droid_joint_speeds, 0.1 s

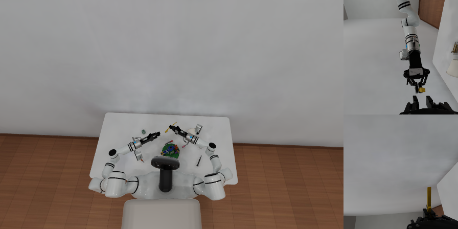R joints 20 109 -101 -60 134 53 -19, 440 -20 280, 50 87 0, 1 0 -100, 6. L joints -3 -101 103 80 -133 -55 198, 374 67 296, 50 -87 -3, 0 3 -100, 21. Camera -149 -22 1473, 50 0 -86, 1 -100 1

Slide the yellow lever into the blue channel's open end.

[0.00, 0.00, 0.00, 0.00, 0.00, 0.00, 0.00, 1.00, -0.15, -0.15, -0.02, -0.37, -0.06, -0.17, 0.23, 0.67]
